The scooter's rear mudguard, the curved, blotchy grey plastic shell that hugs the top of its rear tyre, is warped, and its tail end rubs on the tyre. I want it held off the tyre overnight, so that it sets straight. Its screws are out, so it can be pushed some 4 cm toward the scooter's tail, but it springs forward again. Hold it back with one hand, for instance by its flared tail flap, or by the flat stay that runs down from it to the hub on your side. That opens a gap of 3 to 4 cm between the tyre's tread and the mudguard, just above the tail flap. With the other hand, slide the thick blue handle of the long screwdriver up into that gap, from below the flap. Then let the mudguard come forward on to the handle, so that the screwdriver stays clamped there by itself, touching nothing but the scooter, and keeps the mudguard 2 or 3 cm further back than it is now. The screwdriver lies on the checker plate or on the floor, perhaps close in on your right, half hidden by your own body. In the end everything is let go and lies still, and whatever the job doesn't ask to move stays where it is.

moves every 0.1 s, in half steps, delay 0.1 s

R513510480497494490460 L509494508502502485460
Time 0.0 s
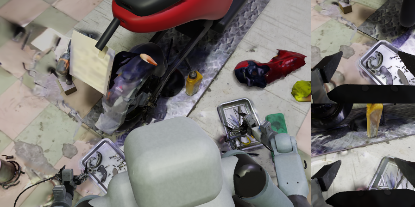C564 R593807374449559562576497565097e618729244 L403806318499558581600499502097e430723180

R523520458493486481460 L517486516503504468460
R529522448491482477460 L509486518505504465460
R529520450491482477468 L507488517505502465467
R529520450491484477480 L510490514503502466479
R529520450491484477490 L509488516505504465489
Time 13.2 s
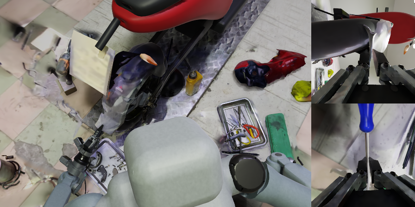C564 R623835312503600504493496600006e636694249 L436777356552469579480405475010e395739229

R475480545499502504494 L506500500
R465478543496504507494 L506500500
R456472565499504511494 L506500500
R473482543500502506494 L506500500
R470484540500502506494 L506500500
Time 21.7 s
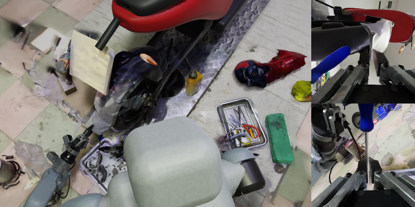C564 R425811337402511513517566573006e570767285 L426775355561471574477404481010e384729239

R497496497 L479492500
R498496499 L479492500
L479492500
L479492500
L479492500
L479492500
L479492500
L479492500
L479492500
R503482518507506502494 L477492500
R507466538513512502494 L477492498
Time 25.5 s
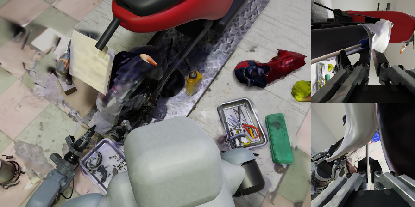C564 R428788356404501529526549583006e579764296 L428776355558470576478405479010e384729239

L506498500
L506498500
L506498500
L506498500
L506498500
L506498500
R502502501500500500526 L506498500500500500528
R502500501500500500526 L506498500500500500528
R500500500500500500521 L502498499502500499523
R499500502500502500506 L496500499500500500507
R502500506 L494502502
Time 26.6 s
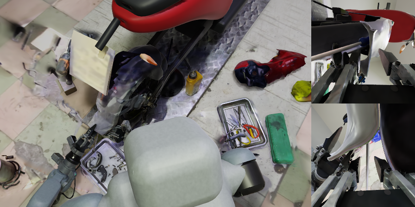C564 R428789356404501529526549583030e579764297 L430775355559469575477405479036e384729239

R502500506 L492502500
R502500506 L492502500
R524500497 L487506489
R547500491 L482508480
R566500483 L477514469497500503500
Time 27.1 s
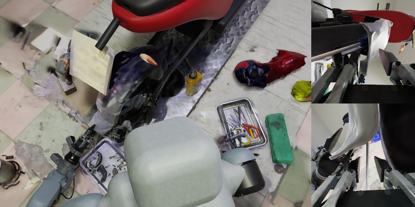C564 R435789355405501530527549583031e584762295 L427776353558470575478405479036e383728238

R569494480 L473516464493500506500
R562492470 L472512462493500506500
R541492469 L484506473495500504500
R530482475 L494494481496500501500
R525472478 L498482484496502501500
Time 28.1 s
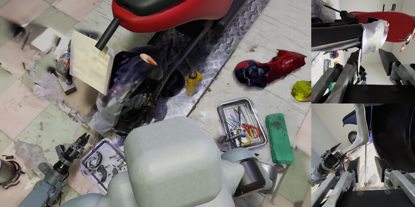C564 R453783351405501531528549583031e601755289 L420775343559479578484402486036e379718231

R506488484 L502488493
R506488484 L503490495500502500500
R506488486 L501488496
R506490486 L503488495
R501494487 L505492496
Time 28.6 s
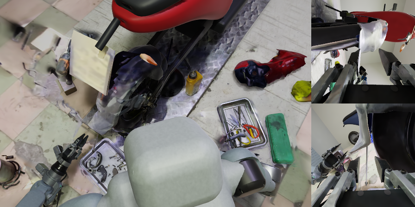C564 R455781350405501531528549583031e604754288 L419774342560480578485402486036e378715231

R496496487 L506494498
R496496487 L506494498
R497496488 L506494498
R495498489 L504494501
R495498489 L502496501
R495498491
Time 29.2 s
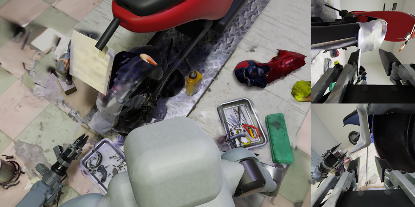C564 R456781350405501531528549583031e604753288 L419773342560480577485402486036e378715231

R495498491
R498498494
R499500496
hold
hold
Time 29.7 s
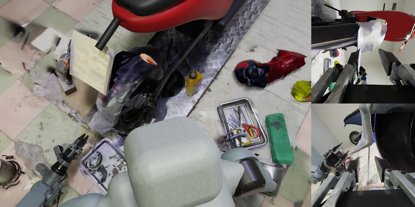C564 R455781349405501530527549583031e604753288 L420773342560479577484402486036e378715231

hold
hold
hold
hold
hold
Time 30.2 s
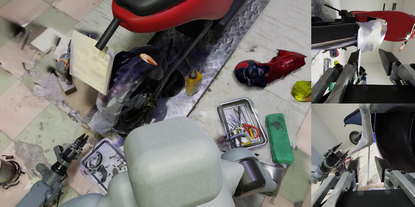C564 R455781348405501530527549583031e604753288 L420773342560479577484402486036e378715231

hold
hold
hold
hold
hold
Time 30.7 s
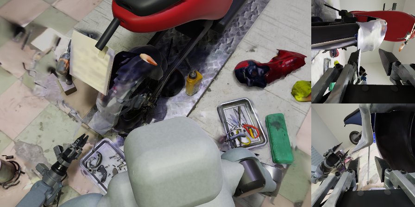C564 R455781348405501530527549583031e604753288 L420773342560479577484402486036e378715231

done
